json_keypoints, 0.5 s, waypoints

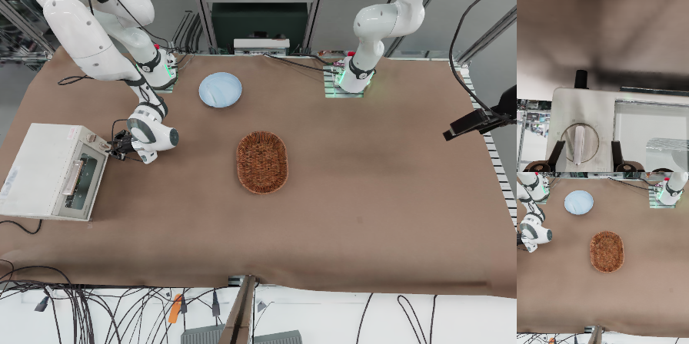R 448 -122 88, -1 -95 -31, 100 1 -6, 38. Camera 843 543 923, -32 -1 -95, 0 100 0
{"arm": {"points": [449.1, -8.1, 125.4, 418.9, -122.3, 89.8, 476.3, -122.0, 86.6]}}

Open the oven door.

{"arm": {"points": [501.1, 14.2, 160.3, 472.2, -96.9, 114.9, 521.1, -106.6, 144.6]}}
